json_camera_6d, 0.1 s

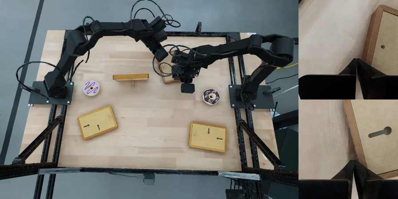R 172 -100 932, -16 30 94, 2 -95 31, 0. L 56 -259 984, 45 21 87, 48 77 -43, 0. Camera 884, -1 -30 -95
{"right": {"position": [0.172, -0.100, 0.932], "rotation": [-0.988, -0.066, -0.142, 0.020, -0.952, 0.305], "gripper": 0.000}, "left": {"position": [0.056, -0.259, 0.984], "rotation": [0.757, -0.607, -0.243, 0.479, 0.767, -0.427], "gripper": 0.000}}

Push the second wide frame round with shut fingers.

{"right": {"position": [0.182, -0.108, 0.935], "rotation": [-0.987, -0.066, -0.147, 0.018, -0.953, 0.303], "gripper": 0.000}, "left": {"position": [0.045, -0.251, 0.982], "rotation": [0.746, -0.648, -0.152, 0.532, 0.718, -0.449], "gripper": 0.000}}
